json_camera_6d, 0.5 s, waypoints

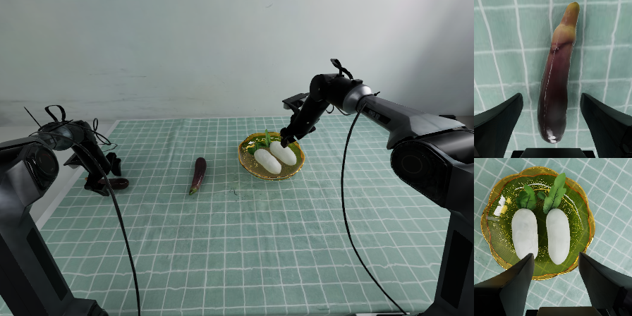R 184 -62 624, -13 48 87, 83 -42 36, 62. L -443 88 648, -3 70 71, 3 -71 70, 80. Camera 539, -2 -70 -71
{"right": {"position": [0.184, -0.062, 0.624], "rotation": [-0.538, -0.770, 0.343, 0.833, -0.423, 0.357], "gripper": 0.062}, "left": {"position": [-0.443, 0.088, 0.648], "rotation": [-0.999, -0.042, -0.004, 0.027, -0.712, 0.702], "gripper": 0.080}}

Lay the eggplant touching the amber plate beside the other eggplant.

{"right": {"position": [0.184, -0.062, 0.624], "rotation": [-0.538, -0.770, 0.342, 0.833, -0.423, 0.357], "gripper": 0.062}, "left": {"position": [-0.439, 0.043, 0.602], "rotation": [-0.991, -0.082, 0.101, 0.127, -0.797, 0.591], "gripper": 0.081}}
